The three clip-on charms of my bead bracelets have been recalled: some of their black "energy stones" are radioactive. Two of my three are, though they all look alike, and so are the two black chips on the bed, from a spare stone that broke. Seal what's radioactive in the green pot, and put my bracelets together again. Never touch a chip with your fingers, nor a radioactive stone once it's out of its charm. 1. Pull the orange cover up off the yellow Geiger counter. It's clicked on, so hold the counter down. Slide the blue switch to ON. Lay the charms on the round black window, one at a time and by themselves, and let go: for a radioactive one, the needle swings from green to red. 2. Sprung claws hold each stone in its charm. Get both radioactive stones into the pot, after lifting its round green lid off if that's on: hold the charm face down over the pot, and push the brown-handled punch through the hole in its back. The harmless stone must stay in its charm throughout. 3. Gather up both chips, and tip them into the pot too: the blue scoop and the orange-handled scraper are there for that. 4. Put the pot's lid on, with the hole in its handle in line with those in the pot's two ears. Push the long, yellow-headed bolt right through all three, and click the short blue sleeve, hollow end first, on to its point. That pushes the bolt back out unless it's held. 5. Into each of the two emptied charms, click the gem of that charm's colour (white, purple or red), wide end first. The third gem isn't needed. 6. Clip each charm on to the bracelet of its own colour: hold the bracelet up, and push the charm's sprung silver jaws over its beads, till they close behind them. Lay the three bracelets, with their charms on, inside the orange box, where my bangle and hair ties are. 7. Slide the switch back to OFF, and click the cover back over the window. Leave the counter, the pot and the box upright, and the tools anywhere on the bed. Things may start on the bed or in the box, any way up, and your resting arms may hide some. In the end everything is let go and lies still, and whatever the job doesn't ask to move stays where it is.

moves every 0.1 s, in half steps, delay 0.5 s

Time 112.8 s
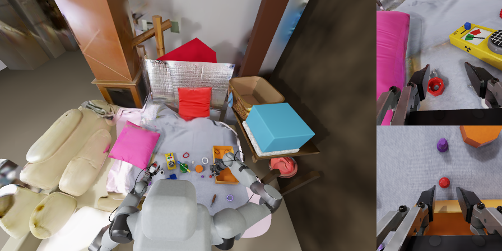C550 R561819375473596502504498600033e619717298 L434819399519544588596511474052e393761250

hold
hold
R498522501 L501522510500498500500
R494546502 L501542523500496500500
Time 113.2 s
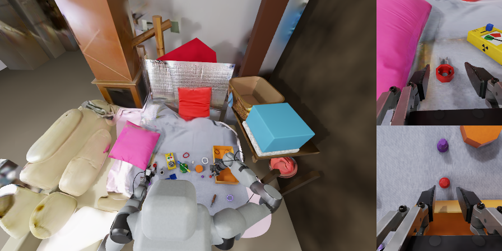C550 R561819375473596502504499600033e619717298 L428823398513541590599499487052e400763246

R493556498 L503550526
R497554497 L502546524
R502538499 L503534519
R502528499 L503524513
R503514500502500499467 L502512506500500500460
